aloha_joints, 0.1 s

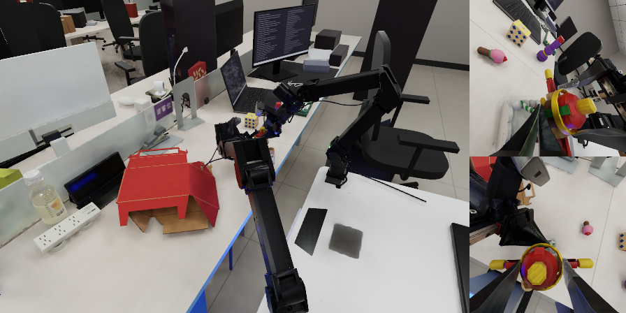R joints 2 63 44 -32 -14 -20, 302 -262 123, 58 25 -78, 41 -91 1, 62. L joints -48 143 113 2 49 -25, 337 -247 90, -17 -94 -31, -68 -11 73, 0. Camera -26 613 688, 37 -72 -59, -89 -46 0
[-0.833, 2.498, 1.980, 0.040, 0.862, -0.445, 0.00, 0.031, 1.093, 0.771, -0.564, -0.241, -0.344, 0.71]

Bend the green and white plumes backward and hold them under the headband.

[-0.833, 2.498, 1.980, 0.040, 0.862, -0.445, 0.00, 0.030, 1.097, 0.764, -0.559, -0.252, -0.356, 0.24]
